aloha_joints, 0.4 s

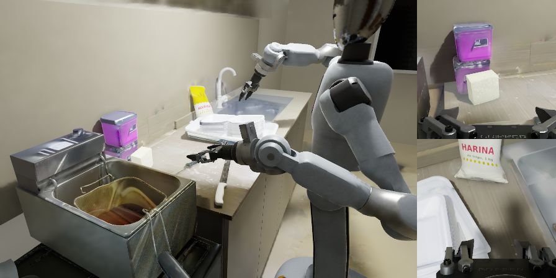R joints -128 -19 103 118 160 -25 76, 499 -332 320, 52 -10 -85, -30 -95 -6, 55. L joints 108 -61 -76 -135 -42 35 23, 423 345 292, 93 -24 -27, -25 -97 -3, 102. Camera 10 1097 685, 41 -83 -37, -90 -44 0
[1.889, -1.068, -1.333, -2.360, -0.725, 0.617, 0.395, 1.00, -2.240, -0.326, 1.794, 2.058, 2.785, -0.444, 1.318, 0.54]

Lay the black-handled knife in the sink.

[1.889, -1.068, -1.333, -2.360, -0.725, 0.617, 0.395, 1.00, -2.179, -0.394, 1.739, 2.090, 2.763, -0.531, 1.198, 0.53]
